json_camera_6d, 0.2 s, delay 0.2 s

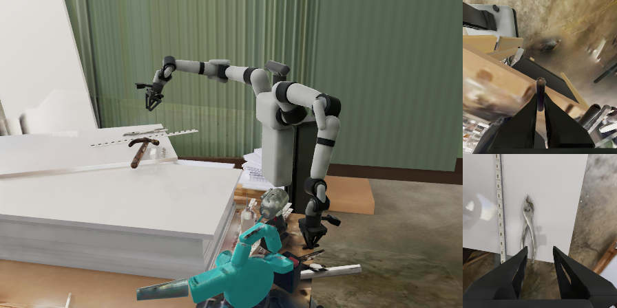R -422 -237 2224, -39 91 14, -45 -32 84, 44. L 293 339 1600, -2 94 34, 36 32 -87, 11. Camera 880, 0 -94 -34
{"right": {"position": [-0.422, -0.237, 2.224], "rotation": [-0.807, -0.262, -0.530, -0.445, -0.320, 0.836], "gripper": 0.044}, "left": {"position": [0.293, 0.339, 1.600], "rotation": [0.932, -0.103, 0.348, 0.362, 0.322, -0.875], "gripper": 0.011}}

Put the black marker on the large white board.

{"right": {"position": [-0.422, -0.237, 2.224], "rotation": [-0.806, -0.263, -0.530, -0.446, -0.320, 0.836], "gripper": 0.045}, "left": {"position": [0.290, 0.319, 1.594], "rotation": [0.932, -0.099, 0.349, 0.362, 0.324, -0.874], "gripper": 0.000}}
